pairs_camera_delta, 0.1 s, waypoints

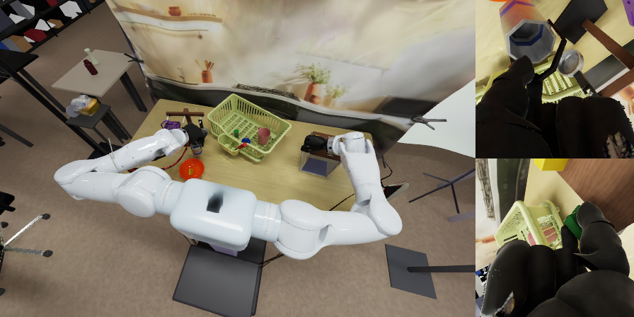R 377 -61 1000, 12 30 94, 89 39 -24, 12, tips 19 -129 204, 14 -156 185, -4 -126 111, 10 -126 101, 20 -115 89. L -205 -84 997, 25 57 78, 31 -81 49, 2, tips 22 149 189, 22 155 178, -1 135 104, 16 126 89, 28 121 85. Camera 1042, 0 -52 -86

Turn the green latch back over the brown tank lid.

R: position x=-1 y=+0 z=+0 rotation rx=+0.0 ry=-0.2 rz=+0.0 grip=-12 middle middle_x=+0 middle_y=+0 middle_z=+0 | L: position x=-42 y=-27 z=+3 rotation rx=+0.0 ry=-5.1 rz=-7.7 grip=-2 thumb thumb_x=+0 thumb_y=+0 thumb_z=+0 index index_x=+0 index_y=+1 index_z=+1
